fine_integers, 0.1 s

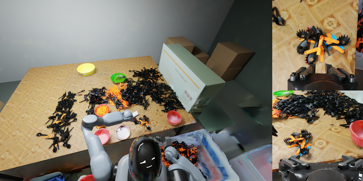R 409 -200 171, 78 14 -60, 15 -99 -2, 103. L 550 26 106, 27 -36 -89, -87 -49 -7, 24. Camera -109 45 1310, 70 2 -71, 7 -100 3
40866,-20029,17124,-27299,-1923,-13507,10320,55045,2638,10628,24920,-14848,6375,2408

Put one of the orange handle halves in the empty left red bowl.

40866,-20029,17124,-27299,-1923,-13507,10320,56150,1839,9863,24747,-15616,5337,2397
